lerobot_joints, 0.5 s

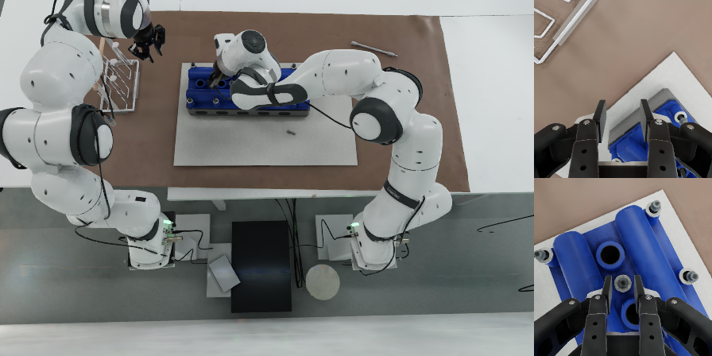R joints 16 32 33 -99 -15 158 -10, 506 186 122, 21 50 -84, 91 -41 -2, 27. L joints -4 -1 -5 -115 1 116 -53, 555 375 192, 1 2 -100, 73 -69 0, 37. Camera -181 -22 1149, 29 0 -96, 0 -100 0
{"right_j1.pos": 16.5, "right_j2.pos": 31.8, "right_j3.pos": 32.8, "right_j4.pos": -99.3, "right_j5.pos": -15.4, "right_j6.pos": 158.2, "right_j7.pos": -10.0, "right_grip.pos": 31, "left_j1.pos": -4.4, "left_j2.pos": -1.4, "left_j3.pos": -4.5, "left_j4.pos": -115.1, "left_j5.pos": 1.0, "left_j6.pos": 116.2, "left_j7.pos": -52.7, "left_grip.pos": 41}

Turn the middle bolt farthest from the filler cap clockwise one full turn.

{"right_j1.pos": 8.3, "right_j2.pos": 22.4, "right_j3.pos": 38.3, "right_j4.pos": -103.2, "right_j5.pos": -9.9, "right_j6.pos": 146.6, "right_j7.pos": -14.8, "right_grip.pos": 31, "left_j1.pos": -6.0, "left_j2.pos": -1.3, "left_j3.pos": -5.4, "left_j4.pos": -114.7, "left_j5.pos": 0.5, "left_j6.pos": 114.8, "left_j7.pos": -85.6, "left_grip.pos": 42}
